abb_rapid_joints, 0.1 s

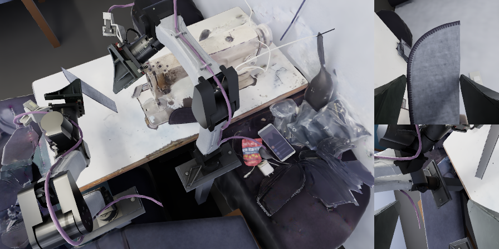R joints 7 90 96 -83 -64 -24, 241 -12 301, -2 90 -43, 61 -33 -72, 86. L joints -3 70 19 51 7 -72, 365 121 207, 99 -16 1, -6 -30 95, 67. Camera -203 -9 857, 40 -19 -90, -44 -90 -1
T_ROB_R: MoveAbsJ [6.7,90.1,95.6,-83.5,-64.0,-23.7], vmax, fine, tool0;
T_ROB_R: g_MoveTo 85.9;
T_ROB_L: MoveAbsJ [-2.6,69.6,18.9,51.1,7.0,-72.5], vmax, fine, tool0;
T_ROB_L: g_MoveTo 67.5;

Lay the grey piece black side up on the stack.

T_ROB_R: MoveAbsJ [7.2,98.6,104.0,-83.2,-68.5,-15.9], vmax, fine, tool0;
T_ROB_R: g_MoveTo 87.0;
T_ROB_L: MoveAbsJ [-1.2,63.7,17.0,55.1,7.5,-82.1], vmax, fine, tool0;
T_ROB_L: g_MoveTo 60.3;
